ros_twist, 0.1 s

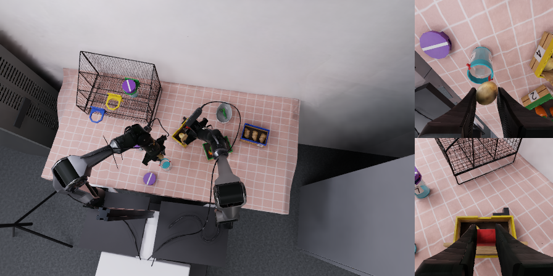R 356 -74 148, 37 61 -70, 86 -51 1, 22. L 208 24 143, -12 -23 -97, 91 -42 -2, 24. Camera -6 -209 1212, 29 4 -96, 14 -99 1

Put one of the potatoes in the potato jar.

right_twist: {linear: {x: 0.000, y: 0.000, z: 0.000}, angular: {x: 0.00, y: 0.00, z: 0.00}}
right_gripper: {position: 0.000}
left_twist: {linear: {x: -0.029, y: 0.005, z: -0.001}, angular: {x: 0.00, y: 0.00, z: 0.00}}
left_gripper: {position: 0.019}
